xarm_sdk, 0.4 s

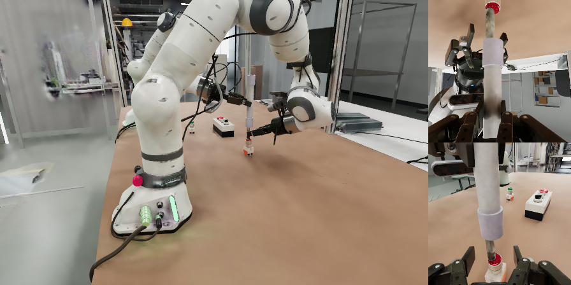R 423 -183 109, -50 77 -39, 84 54 0, 61. L 406 -164 236, 84 -45 -29, 47 88 0, 27. Camera -50 -1213 454, 26 91 -33, 96 -28 -1
right.set_servo_cartesian([423.5, -182.7, 108.8, -179.4, -67.3, 122.2])
right.set_gripper_position(589)
left.set_servo_cartesian([406.1, -163.9, 236.4, -179.6, 72.8, 152.4])
left.set_gripper_position(263)

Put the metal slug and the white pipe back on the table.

right.set_servo_cartesian([412.1, -170.2, 108.7, -180.4, -67.3, 122.0])
right.set_gripper_position(584)
left.set_servo_cartesian([406.3, -164.1, 236.7, -181.5, 72.5, 150.0])
left.set_gripper_position(5)
